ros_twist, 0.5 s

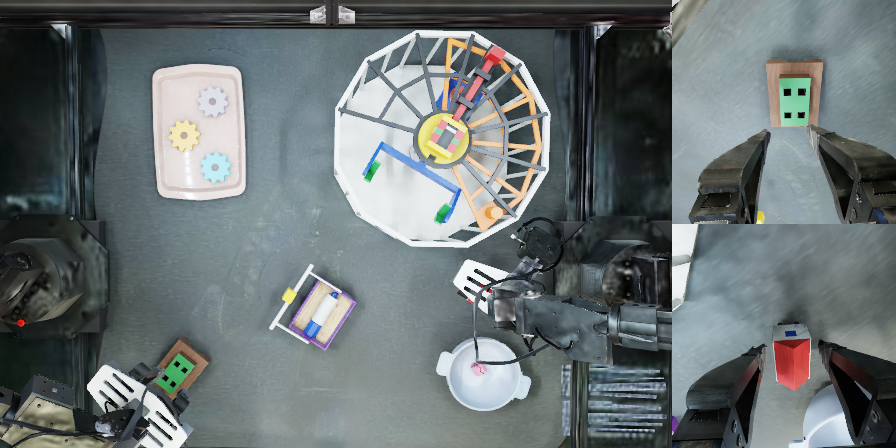R -22 -249 37, 0 -3 -100, -52 -85 2, 43. L -158 248 94, -4 -5 -100, 63 78 -7, 33. Camera 113 0 897, -3 -1 -100, 0 -100 1

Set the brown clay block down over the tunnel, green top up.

right_twist: {linear: {x: 0.000, y: 0.000, z: 0.000}, angular: {x: 0.00, y: 0.00, z: 0.00}}
right_gripper: {position: 0.044}
left_twist: {linear: {x: -0.003, y: 0.007, z: -0.025}, angular: {x: 0.01, y: -0.02, z: -0.01}}
left_gripper: {position: 0.033}
